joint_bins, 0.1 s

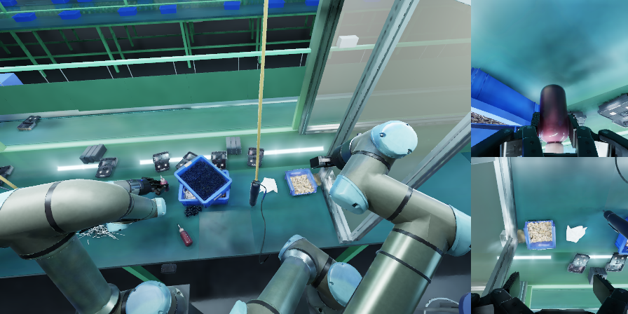R joints 45 -140 114 -87 -70 -40, 315 -299 428, 50 0 -87, 1 100 1, 88. L joints 98 -69 133 -189 -123 39, 525 372 93, 55 -46 -70, 65 76 0, 37. Camera -117 27 999, 66 -3 -75, -8 -100 -3

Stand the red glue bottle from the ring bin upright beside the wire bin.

128 128 128 128 128 128 255 127 130 128 125 129 128 0
